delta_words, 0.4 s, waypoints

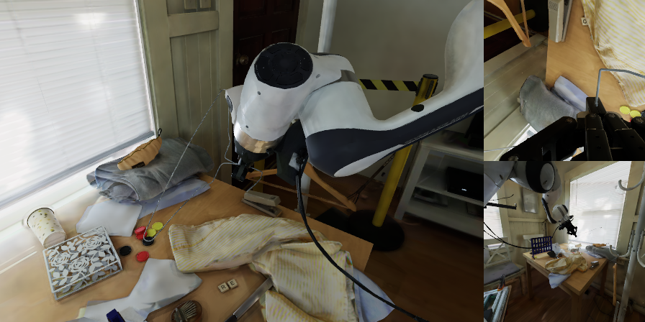R 11 362 568, -12 80 58, -37 51 -78, 2. Camera 651, 1 52 85, 100 -2 0

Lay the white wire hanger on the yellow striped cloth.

R left 73 down 152 near 11 tipnear 26 tipleft 6 close 2
